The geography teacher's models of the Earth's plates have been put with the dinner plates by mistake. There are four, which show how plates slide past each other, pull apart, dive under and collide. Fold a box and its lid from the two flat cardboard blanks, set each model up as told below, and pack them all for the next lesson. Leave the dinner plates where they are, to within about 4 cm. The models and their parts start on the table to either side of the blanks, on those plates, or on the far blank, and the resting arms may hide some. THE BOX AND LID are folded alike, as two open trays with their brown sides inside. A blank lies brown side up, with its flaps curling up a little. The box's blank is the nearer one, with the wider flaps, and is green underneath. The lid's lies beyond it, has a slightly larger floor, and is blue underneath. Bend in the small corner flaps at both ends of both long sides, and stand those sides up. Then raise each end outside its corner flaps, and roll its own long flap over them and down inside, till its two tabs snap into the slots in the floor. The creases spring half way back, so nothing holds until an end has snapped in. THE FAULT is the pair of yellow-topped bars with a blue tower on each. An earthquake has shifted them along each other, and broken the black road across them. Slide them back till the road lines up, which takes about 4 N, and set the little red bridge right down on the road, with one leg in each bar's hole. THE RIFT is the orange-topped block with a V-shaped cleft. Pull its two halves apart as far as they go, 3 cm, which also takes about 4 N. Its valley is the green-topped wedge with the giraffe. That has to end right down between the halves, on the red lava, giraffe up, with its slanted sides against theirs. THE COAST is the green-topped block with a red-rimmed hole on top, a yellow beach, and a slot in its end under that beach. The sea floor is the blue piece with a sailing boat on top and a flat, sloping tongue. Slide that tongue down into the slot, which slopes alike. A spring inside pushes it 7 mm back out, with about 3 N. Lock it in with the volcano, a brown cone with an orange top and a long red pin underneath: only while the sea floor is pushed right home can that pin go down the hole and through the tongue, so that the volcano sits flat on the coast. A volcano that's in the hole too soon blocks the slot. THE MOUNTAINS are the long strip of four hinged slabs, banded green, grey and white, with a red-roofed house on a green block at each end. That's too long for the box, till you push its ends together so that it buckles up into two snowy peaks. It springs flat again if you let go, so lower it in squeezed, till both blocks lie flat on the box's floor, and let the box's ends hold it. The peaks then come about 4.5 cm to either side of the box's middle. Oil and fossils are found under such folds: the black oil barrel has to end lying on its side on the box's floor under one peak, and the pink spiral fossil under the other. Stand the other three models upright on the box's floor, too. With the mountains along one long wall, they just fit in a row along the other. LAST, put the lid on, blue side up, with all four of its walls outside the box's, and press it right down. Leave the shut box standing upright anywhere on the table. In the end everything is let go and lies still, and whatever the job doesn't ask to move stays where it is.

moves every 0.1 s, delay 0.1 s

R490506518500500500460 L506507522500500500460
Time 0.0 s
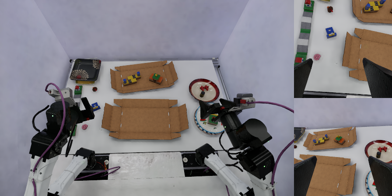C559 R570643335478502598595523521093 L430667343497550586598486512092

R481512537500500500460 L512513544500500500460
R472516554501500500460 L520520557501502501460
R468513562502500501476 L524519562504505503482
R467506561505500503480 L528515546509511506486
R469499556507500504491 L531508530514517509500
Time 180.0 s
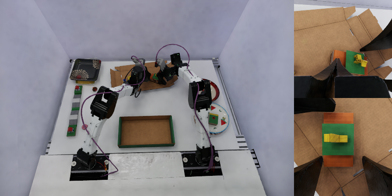C559 R530733432434569530545503589070 L512722440548530583585460465000

R501504498 L502507497
R503503499 L502507497
R503503499 L502507497
R503503499 L502507497
R503503499 L502506497
R503503499 L502506497
R503503499 L502505497
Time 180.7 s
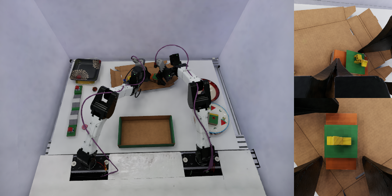C559 R530734432434569530544504590070 L512723440548530582585460465000

R503502499 L502505497
R503502499 L502504497
R502501499 L502504497
R502501499 L502504497
R502501500 L502504497
R502500500 L502504497
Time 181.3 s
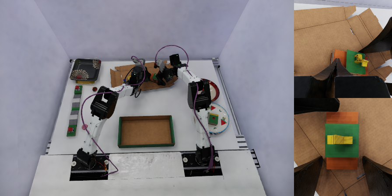C559 R530734431435570529545504589070 L512723440548530582585460465000

R502500501 L502504497
R502500501 L501504497
R502499501 L501504498
R502500501 L500504498
R502500501 L499503499
R502499501 L499503499
R502500501 L499503499
R502499501 L499503499
R502500501500501500460 L500503499
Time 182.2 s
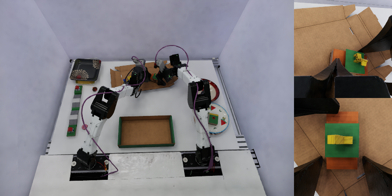C559 R530734431435570529545504589070 L512723440548530582585460465000

R502500501500501500460 L499502499
R502500501500501499460 L499502499
R502499501500501499460 L500502499
R502499501500501499460 L500502499
R502499501500501499460 L499502499
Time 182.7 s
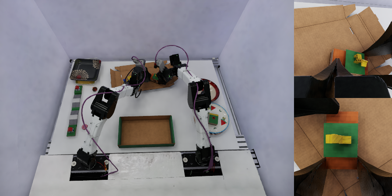C559 R530734431435570529545504589048 L512723440548530582585460465000

R502499501 L501504498
R502499501 L502506497
R502499501 L503508497
R502499501 L502510497
R502499501 L501512498
R502499501 L499512499
R502499501 L499512499
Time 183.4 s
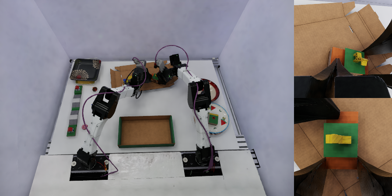C559 R530734431435570529545505589048 L514726439549530582584460464000

L498512499
L498512498
L497512497
L497512497497499501500
L497512496497500502500
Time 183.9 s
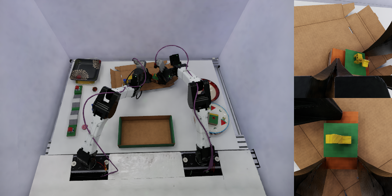C559 R530734431435570529545505589048 L514726440549528582584459464000

L497512496497499502500
L497512496497499502500
L497513496497499502500
L497513496497499502500
L496512497497499502500
L496512497497499502500
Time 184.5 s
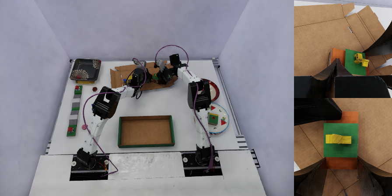C559 R530734431435570529545505589048 L514726440549528582584459464000

L497512496497499502500
L496512497497499502500
L496512497497499502500
L496512497497499502500
L496512497497499502500
L496512497497499502500
L496512497497499502500
L497512497497499502500
L497512497497499502500
L497512497497500502500
L497512497497500502500
L497512497496500502500
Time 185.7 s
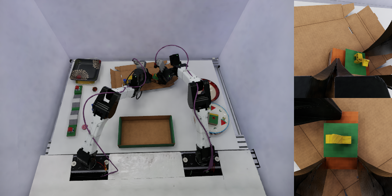C559 R530734431435570529545504589048 L514726440549527583584459464000

L497512497496500502500
L497512497496500502500
L497512497496500502500
L496515497496500502500
L496518496496500502500
L495521496496500502500
L495524495496500502500
L494527495496500502500
L494530495495500502500
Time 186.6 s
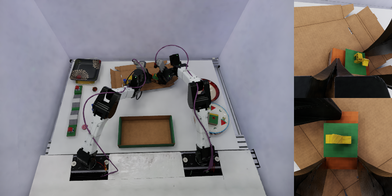C559 R530734431435570529545504589048 L514726440549525583583459463000

L494530495494500503500
L494530494493500504500
R502500498 L493530494492500504500
R505500497 L493530494492500504500
R507500496 L493530494492500504500
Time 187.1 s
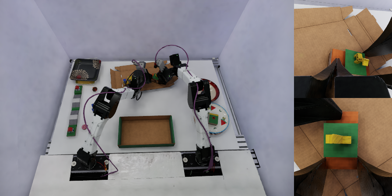C559 R530734431435570530545504589048 L514725440550523584583459462000

R508501494 L493530494492500504500
R510501493 L493530494492500504500
R513501492 L493530494492500504500
R515500490 L493530494492500504500
R517500489 L493530494492500504500
R519500488 L493530494492499505500
R520500488 L492530494492499505500
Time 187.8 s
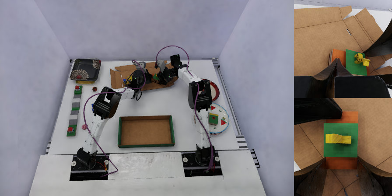C559 R531734431435569531546504589048 L515725439551522583582459461000

R520501487 L491530495491499505500
R521500487 L489530496491499505500
R521500487 L490530496491499505500
R521500487 L491530495491499505500
R519501488 L490530495491498505500
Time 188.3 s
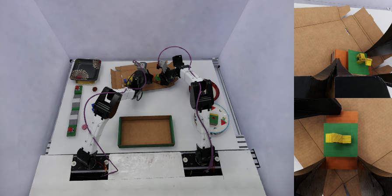C559 R534734429435569531546504589048 L516726439551522583582459460000

R516501489 L490529496492498505500
R512500490 L490527496492499505500
R508500490 L492517498495499503500
R506500489 L495501502
R506500489 L495501502
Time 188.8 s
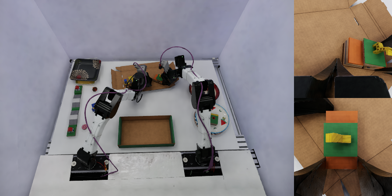C559 R537734429435569531546504589048 L515733437550529582584459463000

R506500489 L494501502
R506500489 L495501502
R506500489 L494501502
R506501490 L495501502
R504501492 L495501502
R501501494 L495501502
R499501496 L495501502
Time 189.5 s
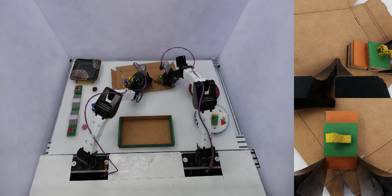C559 R539734428436570531546503589048 L515733437550529582584459463000

R498501496 L494501502
R498501496 L495501502
R498501496 L495501502
R498501496 L495501502
R498501496 L495501501
R498501496 L495501502
R498501497 L495501501
R497501497 L495501501
R497501498 L495501502
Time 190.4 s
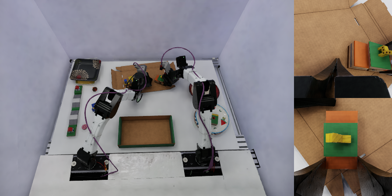C559 R539734427436570531546503589048 L515733437550529582584459463000

R498501498 L495501501
R498501498 L495501502
R498501498 L495501501
R497501498 L492487499499499501540
R497501498 L490473497498499501540
R497501498 L487461495498499502540
R497501498 L484454493497499502539
R497501498 L486440492499499500535
R497501498 L488426493501499498521
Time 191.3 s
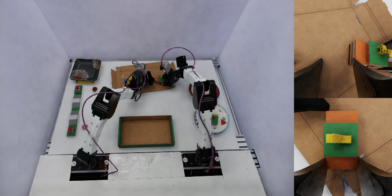C559 R540734427436571530546504589048 L510729436547536581586461467074

R497489497 L491420487496499494500
R497479495 L491417484491497491500
R498468493 L489429479484494488500
R498458495 L488440477478492486500
R495451498504499502490 L486452476474489484500
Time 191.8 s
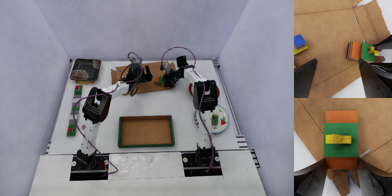C559 R540733422437573525546510588048 L505715429543549576587454480076

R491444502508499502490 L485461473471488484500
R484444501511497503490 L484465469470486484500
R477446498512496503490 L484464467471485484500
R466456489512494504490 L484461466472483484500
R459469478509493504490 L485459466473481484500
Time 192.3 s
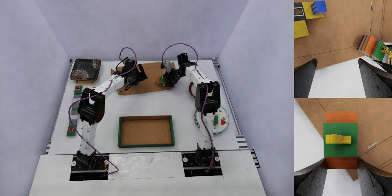C559 R538722416437574524544510589048 L496717419537574557582445517076

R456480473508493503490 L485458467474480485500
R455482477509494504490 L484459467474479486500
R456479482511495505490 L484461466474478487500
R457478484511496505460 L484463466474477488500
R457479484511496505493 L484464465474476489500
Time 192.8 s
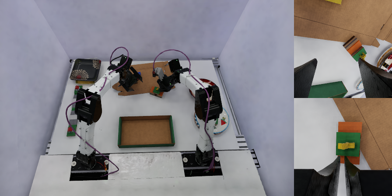C559 R525722399435574515535511593002 L487717408532588535568454557076

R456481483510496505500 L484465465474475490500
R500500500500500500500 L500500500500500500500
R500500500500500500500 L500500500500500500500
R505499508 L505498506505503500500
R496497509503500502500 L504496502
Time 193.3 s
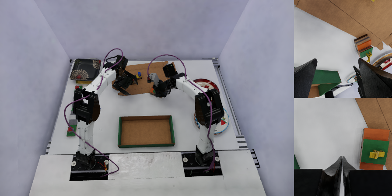C559 R523722391436576512533513593000 L482718403529593523559463572076

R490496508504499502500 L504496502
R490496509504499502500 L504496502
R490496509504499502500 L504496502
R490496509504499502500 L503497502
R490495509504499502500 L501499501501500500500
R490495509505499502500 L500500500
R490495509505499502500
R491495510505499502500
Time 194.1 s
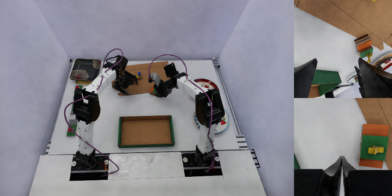C559 R522722391436576511533514593000 L481719402529593523560464572076

R492495510504499502500 L501497502
R492495510504499503500 L501496503
R492495510504499503500 L501496503
R492495510505499503500 L501496503
R492495510505499503500 L501496503
R492495510504499503500 L501496503
R492495510504499503500 L501496503
R492495510505499502500 L501496503
R492495510505499502500 L501496503
R492495510505499503500 L501496502
R492495510504499503500 L501496501
R492495510504499503500 L501496501
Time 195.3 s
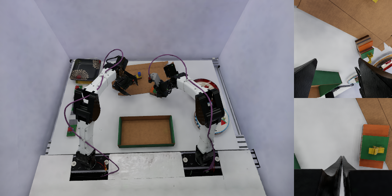C559 R522722391436576511533514593000 L481719402529593523560464572076

R492495510505499502500 L501496501
R492495510505499502500 L501496501
R492495510504499503500 L501496501
R492495511505499503500 L501496501
R492495510505499503500 L501496501
R492495510505499502500 L501496501
R492495510504499503500 L501496501
R492495510504499503500 L501496500
R492495510505499503500 L501496500
R492495510505499502500 L501496500
R492495510504499502500 L501496500
R492495511504499503500 L501496500
R494497508503499502500 L501496500
R498499503501500501500 L501496500
R500500500500500500500 L501496500
L501496500
L501496500
R498498504 L500496500
R498497505 L500496500
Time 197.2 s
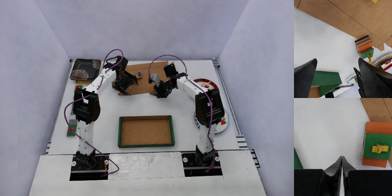C559 R523723389437577510533515593000 L481719403529593523560464572076

R498497505 L501496500
R498497505 L500497500
R498497505 L500496500
R498497505 L501496500
R498497505 L500496500
R498497505 L501496500
R498497505 L501497500
R498497505 L501496500
R498498504 L501496500
R498498503 L500496500
R499498502 L500497500
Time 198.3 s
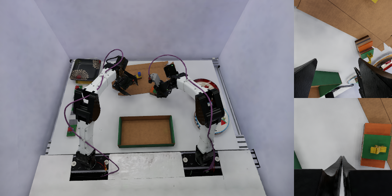C559 R522723390436576511533514593000 L481719403529593523560464572076

L501496500
L501496500
L501496500
L500496500
L500496500
L501496500
L501497500
L501497500
L500497500
L501496500
L501497500
R506499507503501501540 L500497500
R512498513505502501540 L500496500
R518498518507503501540 L500496500
R523499519508504501536 L500497500
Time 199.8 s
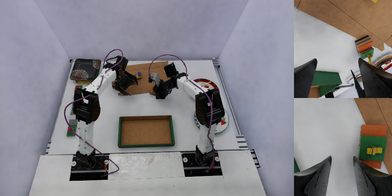C559 R524722393436575514533511594042 L481719403529593523560464572076

R525499519508505501532 L501497500
R523499518509504501520 L501497500
R519499518509503501500 L501497500
R516501517509503501500 L500496500
R509508513506502501500 L500497500
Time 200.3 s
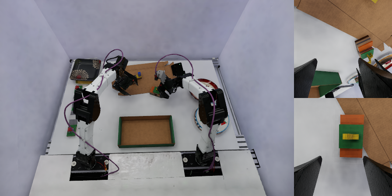C559 R531723400436573524538503592074 L481719403529593523560464572076

R502514510504501501500 L501497500
R497518508 L500496500
R495523506 L500497500
R498525503 L500497500
R497530500497501499500 L501496500
